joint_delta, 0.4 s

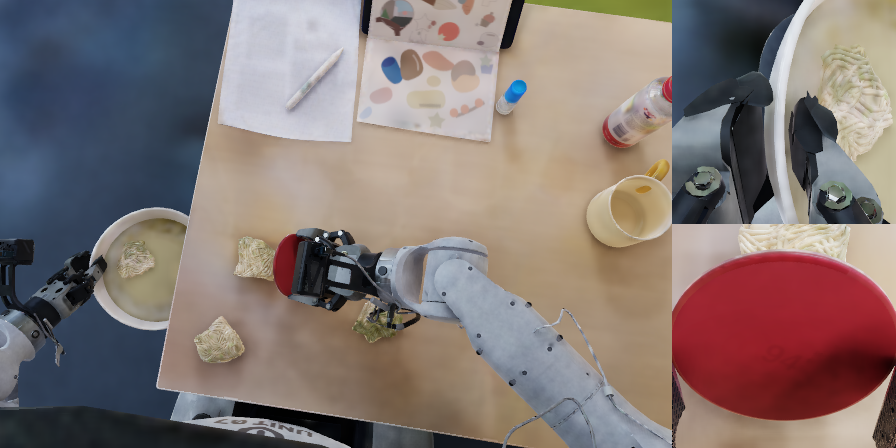R joints -61 -51 31 -96 -63 -38 14, 295 28 57, 1 87 -50, 100 -1 0, 87. L joints 112 -81 -115 -81 47 -39 -27, 263 372 -63, 75 -31 -59, 7 -84 53, 7. Camera 213 -41 920, 17 2 -98, 14 -99 0

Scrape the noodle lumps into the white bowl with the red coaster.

R505457490523491513516490 L501502497501497497500493
